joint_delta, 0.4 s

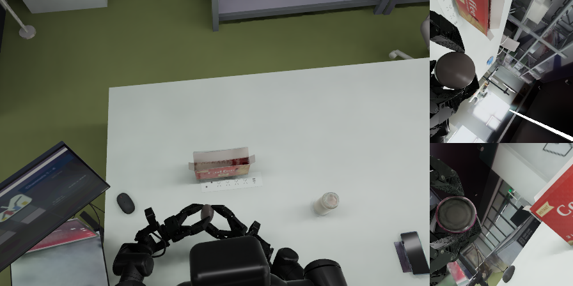R joints 17 -19 28 -88 -133 38 16, 307 41 251, 66 74 9, -49 53 -70, 68. L joints 20 25 -11 -100 40 10 -57, 308 34 260, 35 -93 4, -76 -26 59, 67. Camera 70 10 1468, 39 -2 -92, -10 -99 -2

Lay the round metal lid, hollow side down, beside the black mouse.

R500500500500501499500527 L501499498498500501500459
